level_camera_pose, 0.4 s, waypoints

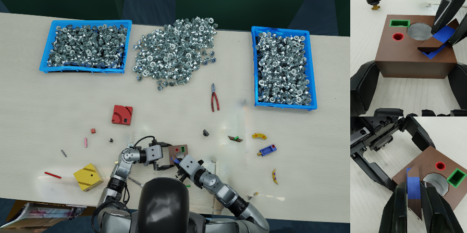R 21 1112 184, -67 54 52, 63 5 77, 13. L -7 1141 213, 91 41 9, 10 1 -100, 72. Camera 1158, 1 95 31, 100 -1 0
R505778296433554552563505577013 L498785303591541509510501400072

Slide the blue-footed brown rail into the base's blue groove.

R503778299433553552564505577009 L499785302591541508508501400031
